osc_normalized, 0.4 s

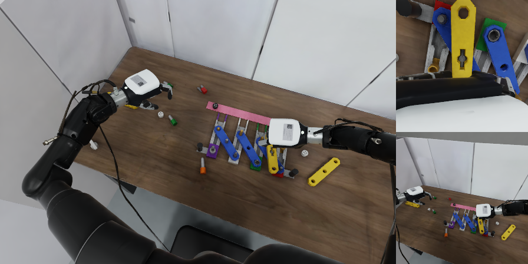R 442 -50 54, 1 1 -100, -30 95 1, 29, tips -46 133 169, -43 178 166, -39 122 101, -55 121 97, -76 122 92. L 446 354 132, 12 -34 -93, 73 -60 32, 44, tips 30 126 178, 28 186 176, 27 120 107, 46 120 106, 67 124 106. Camera 56 99 807, 42 13 -90, 31 -95 0

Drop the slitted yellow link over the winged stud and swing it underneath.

[0.007, -0.007, -0.066, -0.006, -0.010, -0.049, 0.71, 0.000, 0.000, 0.000, 0.000, 0.000, 0.000, 0.000, 0.000, 0.000, 0.000, 0.000, 0.000, 0.000, 0.000, 0.000, 0.000, 0.000, 0.000, 0.000, 0.000, 0.000, 0.08, 0.000, 0.000, 0.000, 0.000, 0.000, 0.000, 0.000, 0.000, 0.000, 0.000, 0.000, 0.000, 0.000, 0.000, 0.000]
